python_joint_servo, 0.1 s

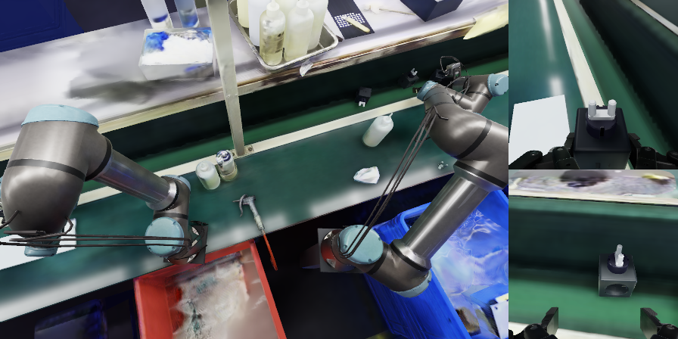R joints -122 -141 -71 -32 126 -230, 736 -731 88, 61 31 -73, 45 -89 0, 88. L joints 4 -103 -130 5 90 -179, 91 900 150, -4 67 -74, 100 6 0, 58. Camera -100 2 1018, 39 3 -92, 3 -100 -2
right.servo_j([-2.124, -2.460, -1.233, -0.559, 2.196, -4.006])
right.gripper.move(0.088)
left.servo_j([0.072, -1.800, -2.265, 0.093, 1.569, -3.130])
left.gripper.move(0.058)

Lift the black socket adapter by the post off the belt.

right.servo_j([-2.121, -2.500, -1.185, -0.557, 2.190, -3.990])
left.servo_j([0.098, -1.848, -2.259, 0.166, 1.582, -3.143])
left.gripper.move(0.018)
